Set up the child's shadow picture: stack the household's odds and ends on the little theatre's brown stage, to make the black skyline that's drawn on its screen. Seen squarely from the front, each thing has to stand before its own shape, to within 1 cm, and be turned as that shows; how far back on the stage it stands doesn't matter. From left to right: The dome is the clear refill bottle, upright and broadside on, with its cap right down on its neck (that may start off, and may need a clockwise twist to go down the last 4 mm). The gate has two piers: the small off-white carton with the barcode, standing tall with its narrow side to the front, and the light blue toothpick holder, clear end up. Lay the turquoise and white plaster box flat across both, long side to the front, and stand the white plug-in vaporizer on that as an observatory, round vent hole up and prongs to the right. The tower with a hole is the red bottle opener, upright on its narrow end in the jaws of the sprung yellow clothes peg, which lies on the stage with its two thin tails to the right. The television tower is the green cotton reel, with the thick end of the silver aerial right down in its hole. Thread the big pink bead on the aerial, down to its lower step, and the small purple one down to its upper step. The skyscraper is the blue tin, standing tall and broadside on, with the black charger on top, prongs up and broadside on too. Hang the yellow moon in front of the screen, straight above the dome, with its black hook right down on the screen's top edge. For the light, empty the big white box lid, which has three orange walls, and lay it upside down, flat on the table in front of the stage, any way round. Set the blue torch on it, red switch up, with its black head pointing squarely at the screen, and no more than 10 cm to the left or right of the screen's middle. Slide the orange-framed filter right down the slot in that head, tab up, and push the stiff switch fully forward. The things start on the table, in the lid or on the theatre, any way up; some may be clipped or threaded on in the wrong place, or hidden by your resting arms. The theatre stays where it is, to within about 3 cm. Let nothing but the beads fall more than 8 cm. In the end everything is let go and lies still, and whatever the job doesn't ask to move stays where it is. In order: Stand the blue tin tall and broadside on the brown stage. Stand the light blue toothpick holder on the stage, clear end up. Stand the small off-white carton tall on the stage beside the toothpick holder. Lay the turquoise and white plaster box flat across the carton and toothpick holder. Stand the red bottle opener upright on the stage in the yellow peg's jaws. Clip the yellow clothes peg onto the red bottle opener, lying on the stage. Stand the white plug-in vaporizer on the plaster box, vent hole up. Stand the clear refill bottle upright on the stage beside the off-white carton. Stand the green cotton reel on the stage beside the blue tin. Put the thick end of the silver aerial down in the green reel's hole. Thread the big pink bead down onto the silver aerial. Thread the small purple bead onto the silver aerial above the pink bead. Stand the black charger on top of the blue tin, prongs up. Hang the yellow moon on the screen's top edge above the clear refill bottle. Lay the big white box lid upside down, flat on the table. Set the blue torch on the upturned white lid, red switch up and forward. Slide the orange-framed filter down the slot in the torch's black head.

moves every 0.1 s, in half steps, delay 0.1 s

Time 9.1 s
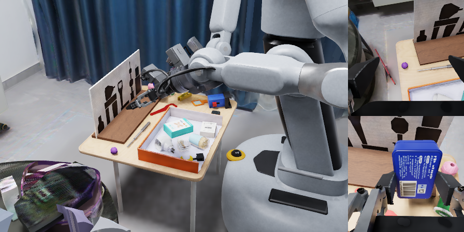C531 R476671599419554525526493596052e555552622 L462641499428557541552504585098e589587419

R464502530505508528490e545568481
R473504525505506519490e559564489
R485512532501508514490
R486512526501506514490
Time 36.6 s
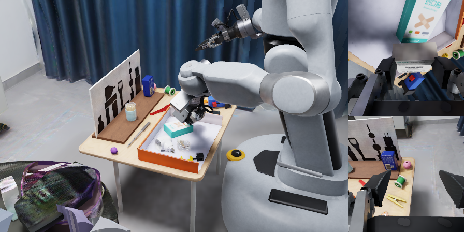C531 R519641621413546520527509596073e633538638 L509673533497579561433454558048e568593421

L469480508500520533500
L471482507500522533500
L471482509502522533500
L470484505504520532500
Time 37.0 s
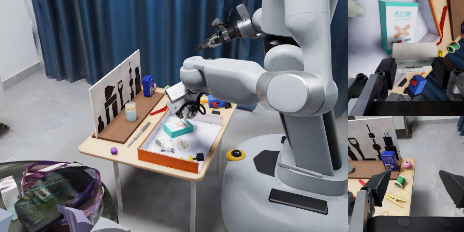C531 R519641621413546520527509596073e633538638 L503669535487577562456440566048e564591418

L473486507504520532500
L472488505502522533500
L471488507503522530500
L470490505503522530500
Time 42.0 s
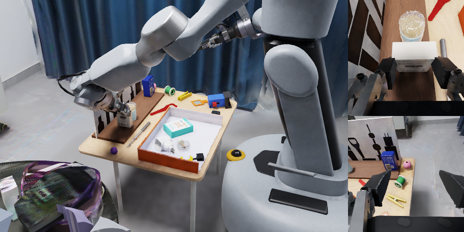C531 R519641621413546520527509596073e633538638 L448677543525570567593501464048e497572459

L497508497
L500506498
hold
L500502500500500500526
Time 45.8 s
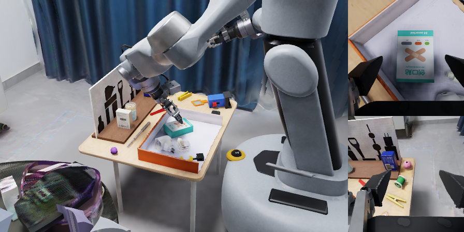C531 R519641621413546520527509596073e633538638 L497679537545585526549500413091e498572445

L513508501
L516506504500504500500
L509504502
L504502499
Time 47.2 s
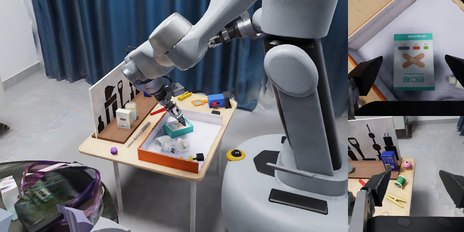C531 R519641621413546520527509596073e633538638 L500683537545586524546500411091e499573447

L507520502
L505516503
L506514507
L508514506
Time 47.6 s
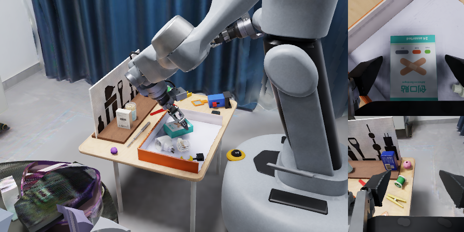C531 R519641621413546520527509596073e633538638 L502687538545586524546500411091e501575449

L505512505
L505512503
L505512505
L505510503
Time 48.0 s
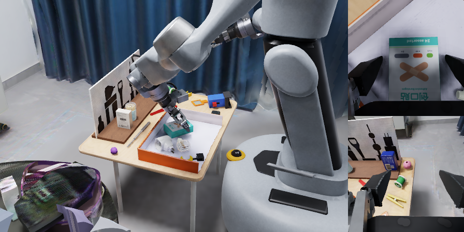C531 R519641621413546520527509596073e633538638 L504690539545586524546500411091e501576450

L502506501
L500502502500500500492
L501500504500500500492
L500500502500500500484
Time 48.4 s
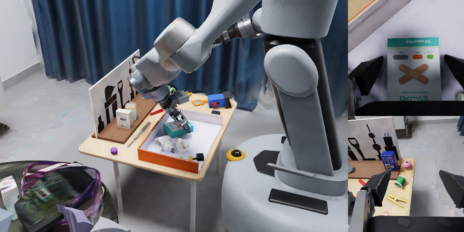C531 R519641621413546520527509596073e633538638 L504691539545586524546500411087e502577451

L500500502500500500484
L500500502500500500484
L500500502500500500484
L500500502500500500484
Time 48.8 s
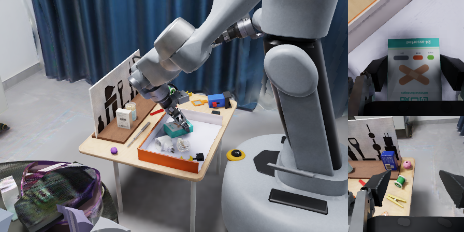C531 R519641621413546520527509596073e633538638 L504691539545586524546500411066e502577451

L500500502500500500484
L500500502500500500484
L500500502500500500484
L500500502500500500492
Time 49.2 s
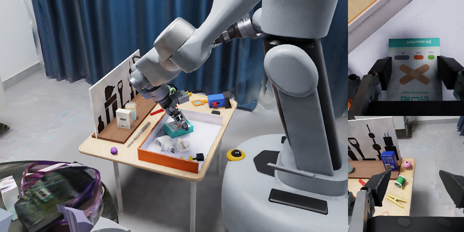C531 R519641621413546520527509596073e633538638 L504691539545586524546500411059e502577451

L500502502500500500492
L500502500500500500492
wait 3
L500482498
L500462498500498500490
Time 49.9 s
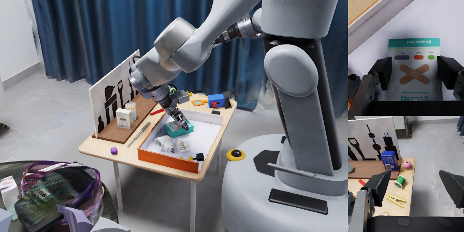C531 R519641621413546520527509596073e633538638 L505690539545586523546500411059e502577450

L497430503502488500490
L497406511502480501490
L497390511502476501490
L500384516504472499490
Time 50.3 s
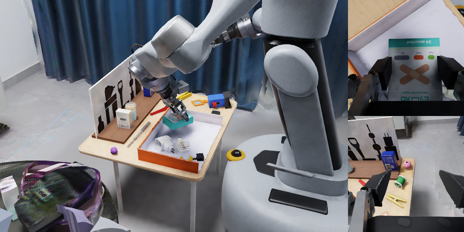C531 R519641621413546520527509596073e633538638 L504677538542587527557498418058e500573441

L486388518504468501490
L476394520504468501490
L453414526504468501490
L429432530504468501490e504498491
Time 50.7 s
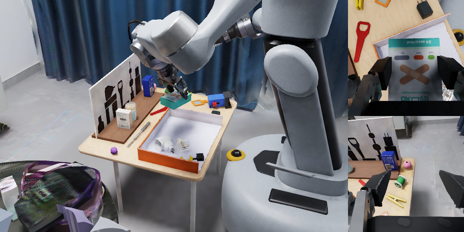C531 R519641621413546520527509596073e633538638 L499657541534586537575499434059e501568430

L424466525502470501490e503506505
L430494524502474500490
L437510520500478500490
L432516517500478500490
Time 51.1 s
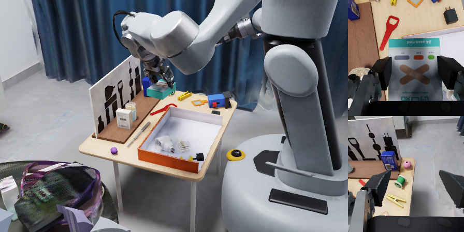C531 R519641621413546520527509596073e633538638 L485652546525586544587500450059e501569432

L433520519502480500490
L430524517500480500490
L432526517500488500490
L433526519500494500490
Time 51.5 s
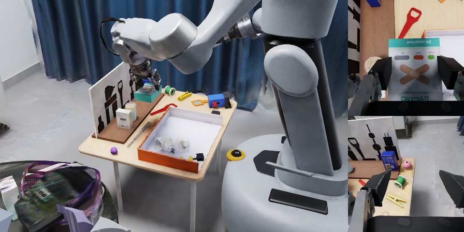C531 R519641621413546520527509596073e633538638 L473657550519586547592500462059e500571438

L435526514
L456518505
L465516500
L467514506
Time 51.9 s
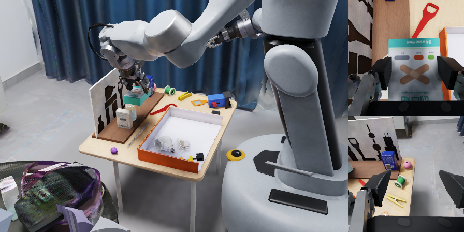C531 R519641621413546520527509596073e633538638 L462662553518586548593500464059e498571446

L467512508
L472510503
L478508501
L482504502
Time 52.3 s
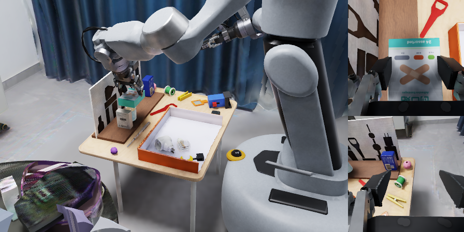C531 R519641621413546520527509596073e633538638 L457664554518586547593500464059e496571451

L484502504
L482504502
L484504504
L484502502
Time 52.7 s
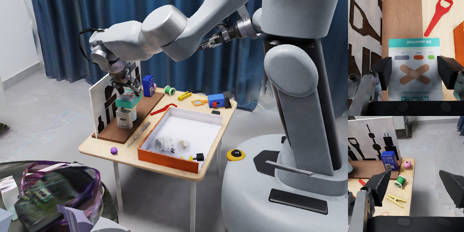C531 R519641621413546520527509596073e633538638 L454666555518586547593500464059e496571454

L490500500
L494498500
L498496500
L499496502
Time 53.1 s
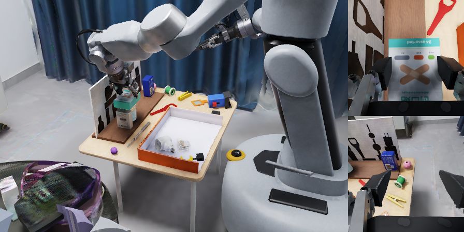C531 R519641621413546520527509596073e633538638 L453666555518586547593500464059e495571456

L499496502
L499496502
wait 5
L500508498
L500514498
L499518496
L501518496
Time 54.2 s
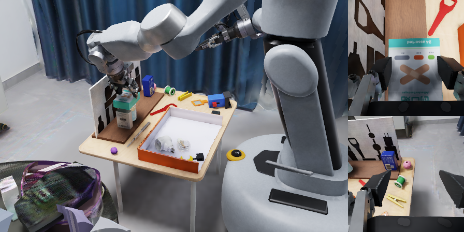C531 R519641621413546520527509596073e633538638 L453667556518586548593500464059e495571457

L501518496
L501518496
L501514498
L501510498
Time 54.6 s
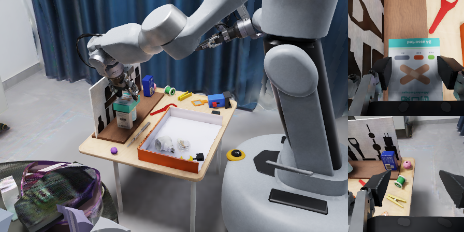C531 R519641621413546520527509596073e633538638 L453670555518586548593500464059e496571458

L501508498
L501508498
L501506498502498500527
L501506498502498500527
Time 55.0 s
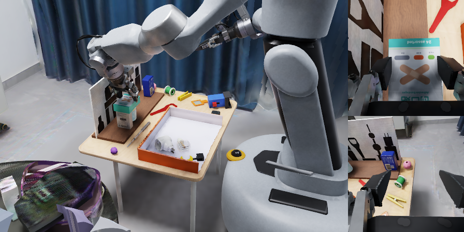C531 R519641621413546520527509596073e633538638 L453671555518586548593500464061e496572458

L501504496500500498520
L500500500500500500506
hold
hold
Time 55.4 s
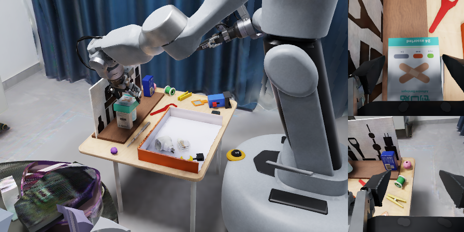C531 R519641621413546520527509596073e633538638 L453671555518586548593500464084e496572458

L501504496
L499504496
hold
hold
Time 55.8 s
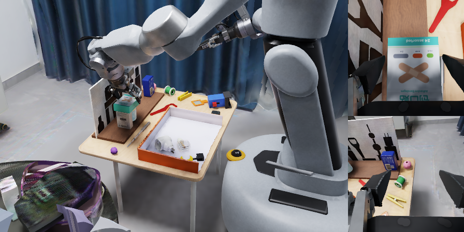C531 R519641621413546520527509596073e633538638 L453671555518586548593500464084e496572458

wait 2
R487522483502488493493 L499486496
R475544465505478486493 L498472492
R471540468503482489494 L496468491
R474536469504482491500 L496456483
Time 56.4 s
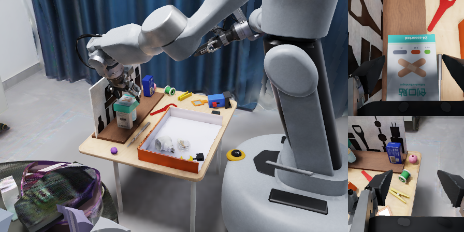C531 R516647616415551512518506598067e632540638 L452668553518586548593500464084e496571454

R473540467505478488500 L500444467501498504500
R478532477503480489500 L497448470
R479526481504482491500 L512460466503500505500
R481530480505482488500 L521468451504498507500
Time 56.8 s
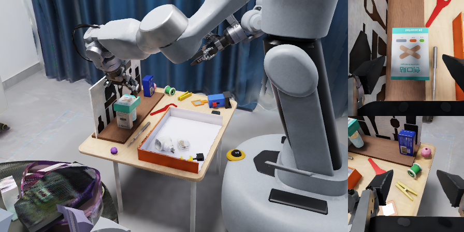C531 R511654610418558502503502600066e629545637 L451659547515586548594503466084e496568443

R479530474505480488500 L519474435502496510500
R478528477505480488500 L525472444504498509500
R480530476503480489500 L526472446505498511500
R480528476503480489500 L522476441503496512500
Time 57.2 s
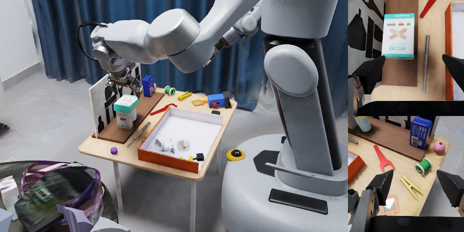C531 R508660605425565492488498599066e625548637 L454654533507586550595510469084e501566426

R481530480505480488500 L526478440505496511500
R478528479505480488500 L527478442505496511500
R478528479505480488500 L526480438502496510500
R478528477503480489500e471530491 L525478442503496512500
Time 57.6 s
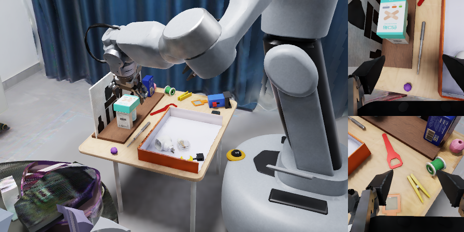C531 R504666600433572484473497596066e619552636 L458651519498586552595519473084e510561410

R478532477503480489500e468532487 L524480438503496512500
R476530479505482488500 L526482440504496509500
R475530482505482488500 L524480440504496509500e548458443
R475534475503480489500 L524482438502496510500
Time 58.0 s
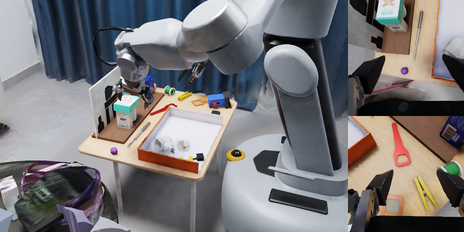C531 R501673595443579477458497591066e612558634 L461647505488584553594527478084e518553396

R478534479503482489500 L523484443502496510500
R486522487502488493500 L516488465501498506500
R487522491503490495500 L514490474
R489526488502490493500 L512488474503500503500
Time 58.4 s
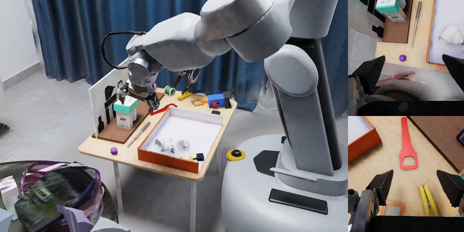C531 R497679591451583472448498585066e604562633 L464644495482582554592533480084e525544388

R484522485503492495500 L508492467501498504500
R487518491503492495500 L511496477
R491518490501494496500 L508494484500500502500
R490514492501496498500 L504494484
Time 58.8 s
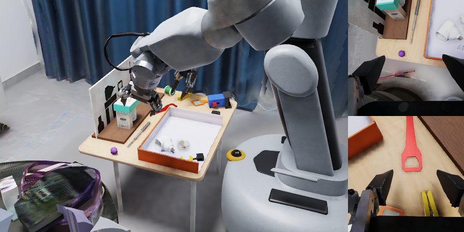C531 R495683589456585471443499582066e598564631 L466643490480582554592535481084e527538385

R494512493501496498500 L507496486500498502500
R494510493501496498500 L505496486
R494510493501496498500 L507496488
R494510491500494498500 L505496488500500502500
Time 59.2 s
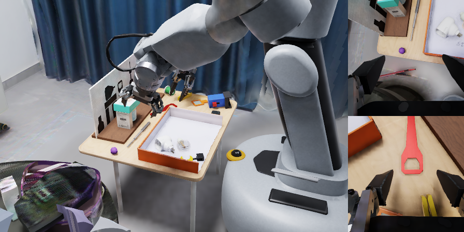C531 R494685588458586471441499581066e595565630 L466642487479581554592536482084e529534383

R495506495 L504498493
R496502499 L506502499
L504502501
R499500496
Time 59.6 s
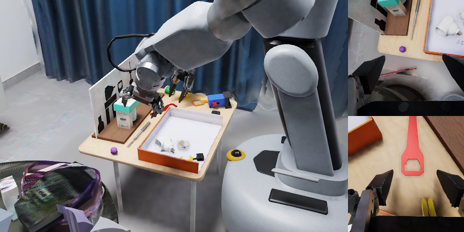C531 R493686588459586470439499579066e594566629 L467642485478581555591537482084e529533383

hold
hold
hold
hold
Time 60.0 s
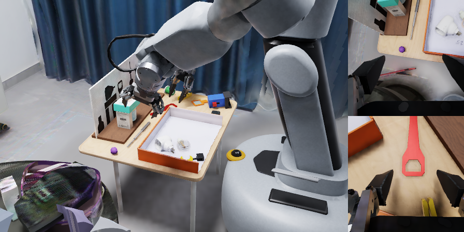C531 R493686587459586470439499579066e593566629 L467642485478581555591537482084e529533383

hold
R495512495
R492520492
R494520491
R495518495
R498512499
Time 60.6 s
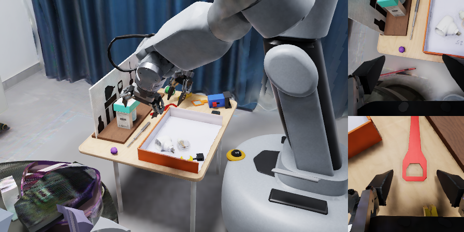C531 R492689586459586469439499579066e591568627 L467642485478581555591537482084e529533383

R498510499
R498514499
R497514497
R498512499
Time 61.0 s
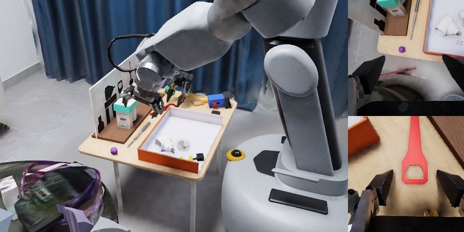C531 R491691585459586469439499579066e590569626 L467642485478581555591537482084e529533383

R498510499
R500506498501500498460
R502502500500500498460
R500500500500500500460
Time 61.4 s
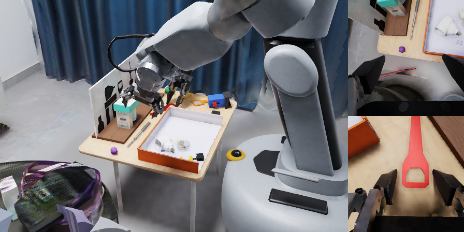C531 R490692584459586469439500579047e589570625 L467642485478581555591537482084e529533383

R500500500500500500461
R502500500500500500461
R502500500500500500461
hold
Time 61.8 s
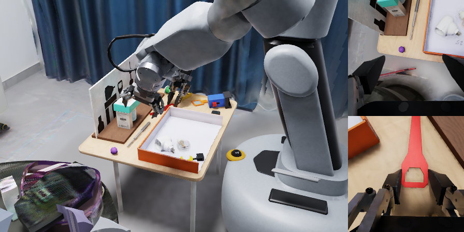C531 R490692584459586469439500579040e589570625 L467642485478581555591537482084e529533383

R502490500502498500490 L517486520499506502492
R502478500502496501490 L535472541496512507492
R499470502503496503490 L545462555496516509484
R499478504 L532472539499512504484
R499482502507494504490 L532474537497512505484
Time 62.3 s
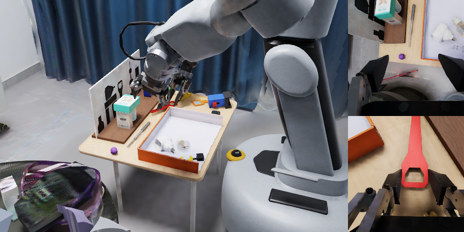C531 R490688583460586469437498577040e590568627 L473637492478581554588540474071e529533383

R499480502515486509490 L535470541494516510484
R500478500515484511490 L548460558497520511484
R501484498510490506490 L530474538498514507484
R502484500510490506490 L532474537498516507484
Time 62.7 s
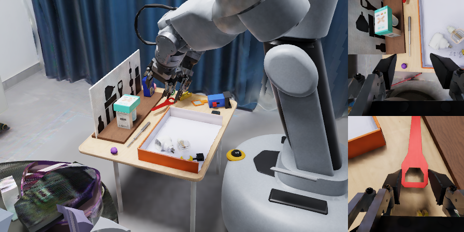C531 R490685583458586473431488571040e591566629 L480632500479582553582545463049e528535384

R500480500515486509490 L535470541493520512484
R502480500517484510490 L547462556495522512484
R500480494515482511490 L545462555495522512488
R501480496515482511490 L544464553495522512494
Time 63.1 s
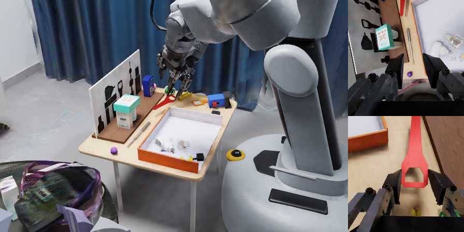C531 R490681583455586477424477561040e591563631 L488626509480583552572549450028e525540386

R501480498515484511490 L544464553495522512500
R503482497515486511490 L542466553495522512500
R503484495515486511490 L543468555495520512500e479560540
R503484495515484511490 L543470555494520510500e477564549
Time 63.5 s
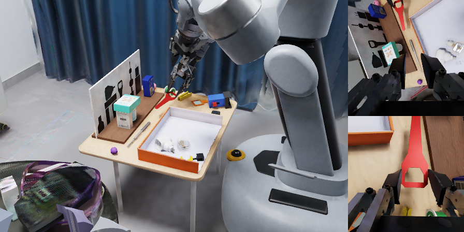C531 R490677582450585481420464548040e592561632 L496620519480584550558551437025e521548392

R501488498508490508490 L530478538497512505500
R502488500508490508490 L521490542498510507500
R502486500515486511490 L526500555496514509500
R503484495515484511490 L532500564496516507500
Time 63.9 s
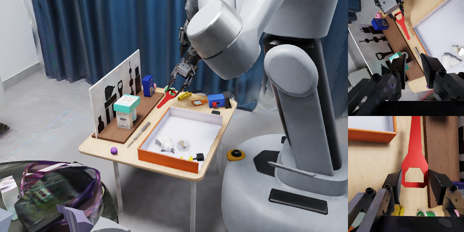C531 R490675581446583484419454537040e593560633 L503617529480585550548553430025e516559402

R502482491518480514490 L516502533497508503500e499548544
R503478495521478519490 L502500510e519532512
R506480490521478519490 L497504497
R508482490521476517490 L496500499
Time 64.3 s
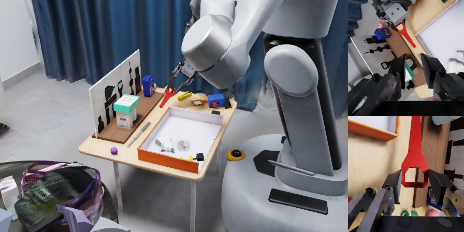C531 R490671580439578487421441517040e593558635 L507617535481585549543552426025e515567410

R504480491519476518490 L496500499
R504480493521478519490e515498502 L496500499e519518501
R506482492521478519490e517502502 L496500499e523522502
R509484487517478520490
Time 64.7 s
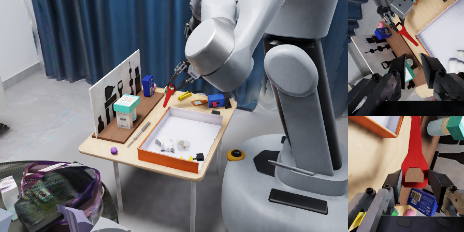C531 R490666577430570487430429492040e594556636 L506617535481585549543552426025e517569410

R507486494519476520490 L496500499
R511488493521476517490 L496500499
R505486495519478520490
R503484495520478522490 Le515516502
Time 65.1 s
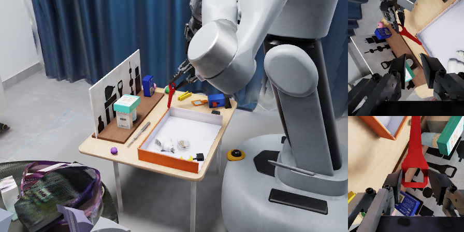C531 R490662574423561483445422470040e596556636 L506617535481585549543552426025e518570410

R505488497519476520490e516502500 Le519518503
R505486497519476520490e521502501
R506488500519478520490
R505488497519478520490
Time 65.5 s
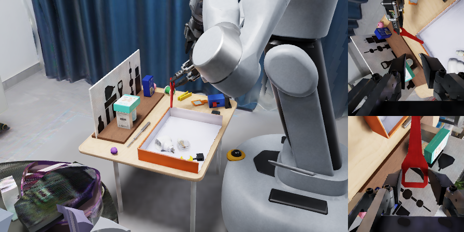C531 R491658571417551476466421450040e597556636 L506617535481585549543552426025e520572410

R505488497519476520490
R503486497517476520490
R501494504511488512490e516504498 Le513512503
R503496503511488510490e520506497 Le515514502
